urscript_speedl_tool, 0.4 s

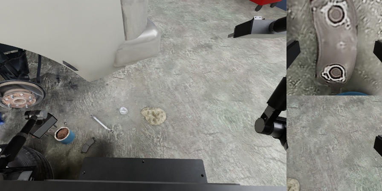R 429 336 562, 2 65 76, 100 -1 -2, 82. L -673 967 369, -14 99 7, 48 1 88, 71. Base. Camera 1003, 0 81 58, 100 0 0

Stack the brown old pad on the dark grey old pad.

speedl(in_tool([0.000, 0.000, 0.000, 0.00, 0.00, 0.00]), a=5) # right
rq_move(0) # right
speedl(in_tool([-0.006, 0.002, 0.017, 0.00, 0.00, 0.00]), a=5) # left
rq_move(32) # left
set_base([0.000, 0.000, 0.000])
